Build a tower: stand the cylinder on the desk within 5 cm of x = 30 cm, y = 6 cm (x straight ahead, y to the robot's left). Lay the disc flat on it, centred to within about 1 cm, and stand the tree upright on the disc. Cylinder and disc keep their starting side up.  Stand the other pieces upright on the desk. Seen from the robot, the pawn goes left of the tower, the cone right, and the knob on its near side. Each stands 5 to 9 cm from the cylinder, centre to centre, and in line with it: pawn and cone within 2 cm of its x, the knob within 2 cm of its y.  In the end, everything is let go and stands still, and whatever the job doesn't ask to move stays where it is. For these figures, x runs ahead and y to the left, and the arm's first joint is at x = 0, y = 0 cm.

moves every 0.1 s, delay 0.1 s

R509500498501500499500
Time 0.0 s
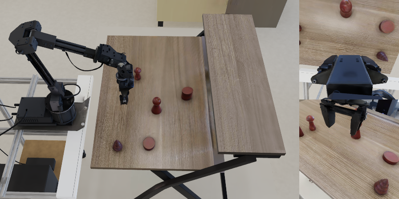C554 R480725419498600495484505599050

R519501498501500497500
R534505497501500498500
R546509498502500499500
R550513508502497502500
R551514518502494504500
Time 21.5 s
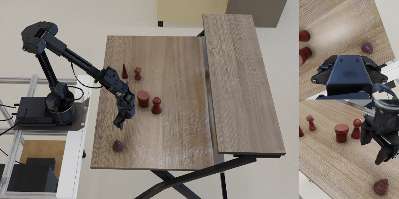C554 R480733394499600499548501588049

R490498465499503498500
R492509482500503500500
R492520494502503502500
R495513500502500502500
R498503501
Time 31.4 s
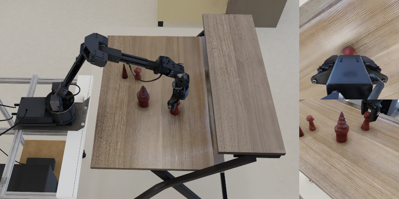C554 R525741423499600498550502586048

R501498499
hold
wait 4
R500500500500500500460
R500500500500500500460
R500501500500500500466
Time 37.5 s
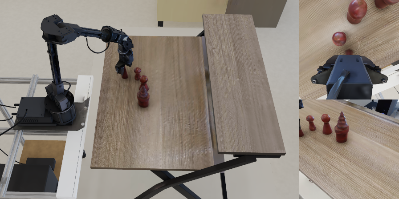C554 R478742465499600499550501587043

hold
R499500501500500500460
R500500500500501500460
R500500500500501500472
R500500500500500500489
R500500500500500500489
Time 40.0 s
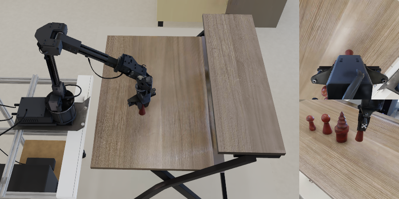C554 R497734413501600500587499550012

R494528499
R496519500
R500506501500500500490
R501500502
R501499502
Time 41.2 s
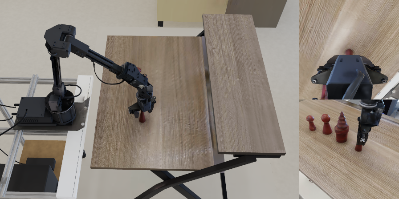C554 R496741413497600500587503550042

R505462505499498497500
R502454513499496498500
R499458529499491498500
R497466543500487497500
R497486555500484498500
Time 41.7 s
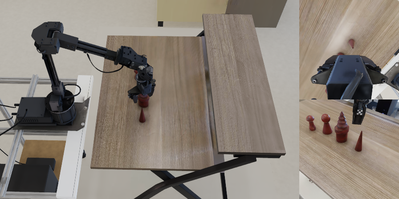C554 R495723423498600500581502559046

R499500560500482497500
R496509563500481498500
R494513562499481499500
R493513555499483500500
R494511550500485499500
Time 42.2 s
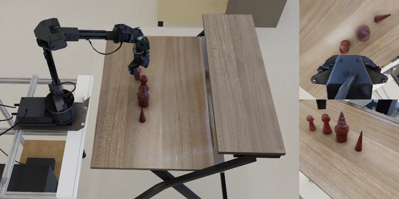C554 R492726453499600500558501581046

R496510535500490499500
R497510524499494499500
R496519511500498501500
R492530503500500503500
R496519497
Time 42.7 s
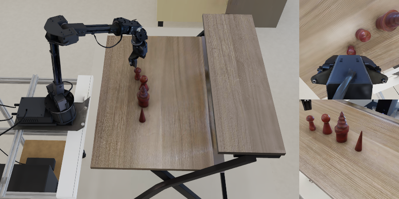C554 R490733463500600500550500587046

R500504496499500501500
R503497499
R501498500
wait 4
R501507498
R502515495499500501500
R501519496
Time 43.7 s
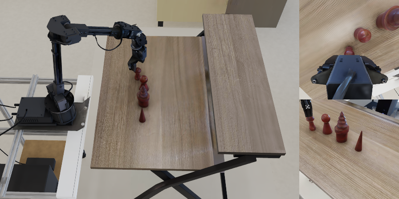C554 R490736463500600499550501587046

R499523496500501502500
R499519497
R499516498
R500507500500499500500
R499500501
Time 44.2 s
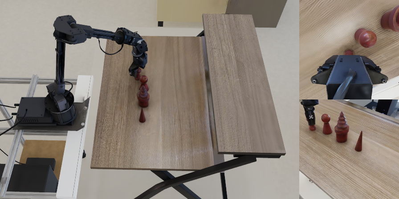C554 R490744463499600499550502586046

hold
hold
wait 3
R500500500499500499460
R500500500499500499460
R500500500500500500469
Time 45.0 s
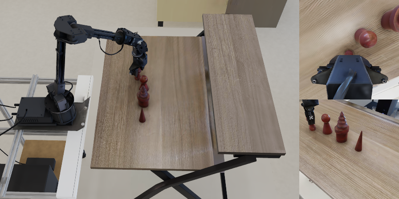C554 R490744463499600499550502586029

R500500500500500501474
R499500499499500501474
R498500499499500501474
R500488499500501499490
R500478499500501498490
R488480491
R474487481
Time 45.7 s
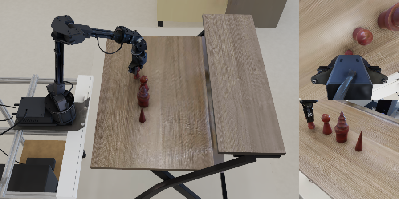C554 R489738462499600500550500586027

R469494465
R472496455500499498490
R485496450
R495496449
R503498459501503499490
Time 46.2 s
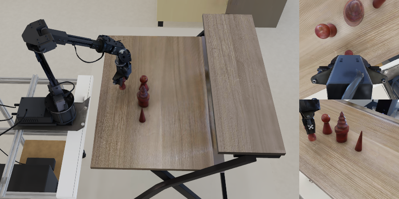C554 R477737440499600499548502588027

R506499470501504499490
R505510482
R501520490500502501490
R498521496
R498517497
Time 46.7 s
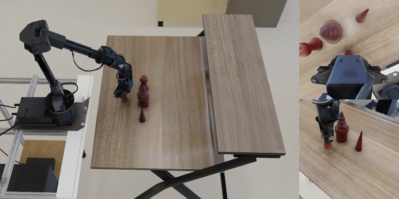C554 R479741432500600499550501587027

R499507500
R501500502499499500490
R501499501
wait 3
R499499500500501500524
R498498500500500501524
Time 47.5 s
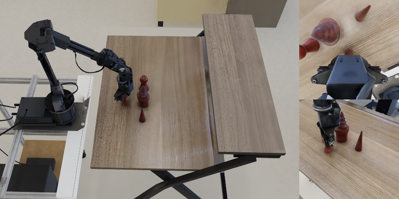C554 R479743431499600499550501587030

R501486500500500500520
R503475500499501499500
R497456502500500497500
R486444503
R484452503500499497500
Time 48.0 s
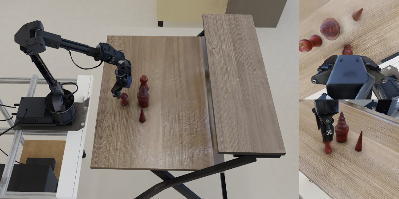C554 R475728432497600499550503586049

R484464502500499497500
R490484500
R498497499
hold
hold
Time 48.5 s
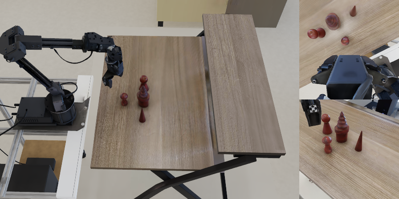C554 R472720432499600499549501587049

hold
hold
hold
hold
hold
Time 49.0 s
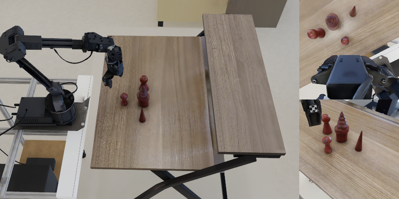C554 R472720432500600499549501587049

hold
hold
hold
hold
hold
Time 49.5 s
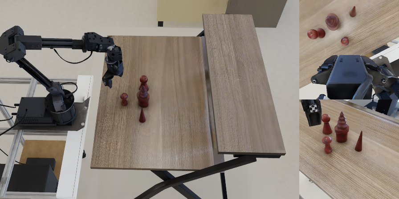C554 R472720432500600499549501587049

done
